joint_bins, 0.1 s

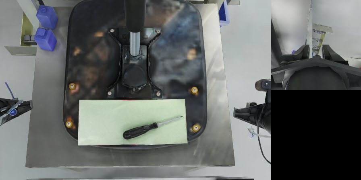R joints -6 54 -42 2 53 -2, 223 -320 127, 49 -6 -87, 12 99 0, 24. L joints 9 59 -46 2 52 -2, 244 337 128, 48 9 -87, -18 98 0, 23. Camera 27 3 919, 30 0 -95, -2 -100 0

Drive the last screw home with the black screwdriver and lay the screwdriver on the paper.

128 128 128 128 128 128 73 128 128 128 128 128 128 71
